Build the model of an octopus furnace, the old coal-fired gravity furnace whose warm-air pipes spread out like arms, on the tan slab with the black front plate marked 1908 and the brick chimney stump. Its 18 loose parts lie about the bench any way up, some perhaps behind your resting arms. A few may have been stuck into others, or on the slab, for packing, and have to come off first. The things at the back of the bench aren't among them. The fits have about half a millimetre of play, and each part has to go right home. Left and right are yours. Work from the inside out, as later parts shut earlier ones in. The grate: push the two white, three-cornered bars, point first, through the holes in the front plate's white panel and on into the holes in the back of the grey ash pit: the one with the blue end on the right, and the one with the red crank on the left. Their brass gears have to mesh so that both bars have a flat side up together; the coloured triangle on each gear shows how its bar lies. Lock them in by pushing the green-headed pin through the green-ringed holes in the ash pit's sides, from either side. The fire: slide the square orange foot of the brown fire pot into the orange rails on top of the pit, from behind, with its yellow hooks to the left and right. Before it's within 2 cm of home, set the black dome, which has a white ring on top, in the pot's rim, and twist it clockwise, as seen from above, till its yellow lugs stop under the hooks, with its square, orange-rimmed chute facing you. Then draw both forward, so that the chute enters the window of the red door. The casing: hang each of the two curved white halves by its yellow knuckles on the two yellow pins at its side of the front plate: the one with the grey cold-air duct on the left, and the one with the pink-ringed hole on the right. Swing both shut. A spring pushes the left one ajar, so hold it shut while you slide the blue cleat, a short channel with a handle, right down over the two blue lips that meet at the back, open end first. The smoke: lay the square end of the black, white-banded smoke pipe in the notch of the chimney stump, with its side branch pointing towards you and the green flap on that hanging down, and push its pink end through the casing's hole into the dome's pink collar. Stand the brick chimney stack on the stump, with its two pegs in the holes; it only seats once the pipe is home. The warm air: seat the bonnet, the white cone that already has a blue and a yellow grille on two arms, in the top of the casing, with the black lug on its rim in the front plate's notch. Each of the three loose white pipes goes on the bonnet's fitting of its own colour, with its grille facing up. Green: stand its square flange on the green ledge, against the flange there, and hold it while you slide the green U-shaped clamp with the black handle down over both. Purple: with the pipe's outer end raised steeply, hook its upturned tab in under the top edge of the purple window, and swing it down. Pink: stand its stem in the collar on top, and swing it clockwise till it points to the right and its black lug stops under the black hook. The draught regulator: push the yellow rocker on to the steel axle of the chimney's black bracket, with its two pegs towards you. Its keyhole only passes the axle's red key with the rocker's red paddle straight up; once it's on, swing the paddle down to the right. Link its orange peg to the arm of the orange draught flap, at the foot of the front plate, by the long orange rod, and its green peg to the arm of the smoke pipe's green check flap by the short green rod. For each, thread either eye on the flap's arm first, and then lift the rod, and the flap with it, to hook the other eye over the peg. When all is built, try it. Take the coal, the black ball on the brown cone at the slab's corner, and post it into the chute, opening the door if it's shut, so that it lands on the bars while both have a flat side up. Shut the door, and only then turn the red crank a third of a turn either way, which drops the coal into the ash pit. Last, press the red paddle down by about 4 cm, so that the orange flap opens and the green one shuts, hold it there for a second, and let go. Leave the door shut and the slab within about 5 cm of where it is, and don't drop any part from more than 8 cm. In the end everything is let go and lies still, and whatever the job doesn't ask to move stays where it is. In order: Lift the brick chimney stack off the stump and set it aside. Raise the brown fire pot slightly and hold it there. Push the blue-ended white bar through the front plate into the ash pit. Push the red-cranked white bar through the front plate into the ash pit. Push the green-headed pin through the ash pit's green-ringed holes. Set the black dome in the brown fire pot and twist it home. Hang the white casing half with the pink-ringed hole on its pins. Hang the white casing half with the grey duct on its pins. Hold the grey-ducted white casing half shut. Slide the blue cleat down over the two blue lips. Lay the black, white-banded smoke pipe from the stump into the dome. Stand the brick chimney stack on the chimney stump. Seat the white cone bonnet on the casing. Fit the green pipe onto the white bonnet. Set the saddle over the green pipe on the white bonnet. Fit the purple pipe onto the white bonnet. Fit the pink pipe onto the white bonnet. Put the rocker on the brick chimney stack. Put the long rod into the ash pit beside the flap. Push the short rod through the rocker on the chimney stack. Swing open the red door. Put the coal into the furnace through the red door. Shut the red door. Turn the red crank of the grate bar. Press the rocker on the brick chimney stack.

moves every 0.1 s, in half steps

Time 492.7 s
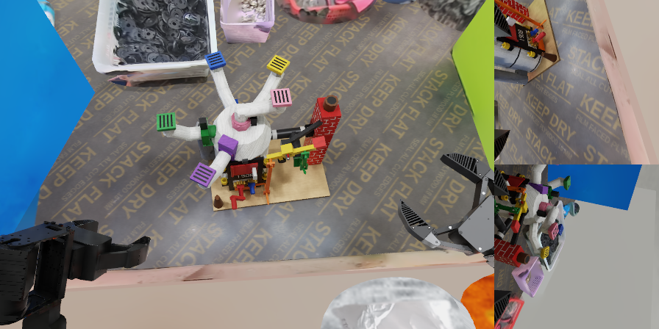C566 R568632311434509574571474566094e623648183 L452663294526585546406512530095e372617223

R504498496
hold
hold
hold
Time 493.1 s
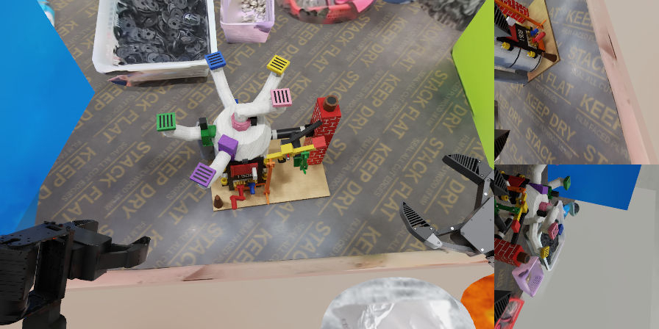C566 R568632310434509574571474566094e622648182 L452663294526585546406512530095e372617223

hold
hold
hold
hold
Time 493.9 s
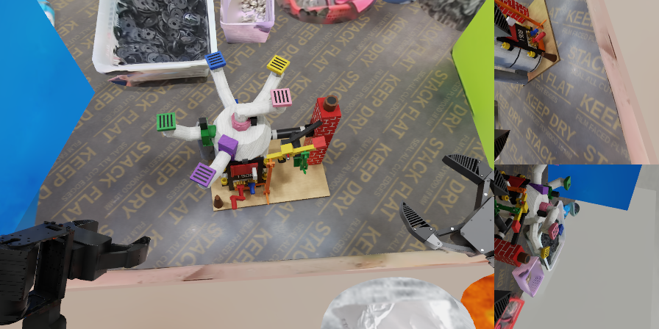C566 R568632310434509574571474566094e622648182 L452663294526585546406512530095e372617223

done
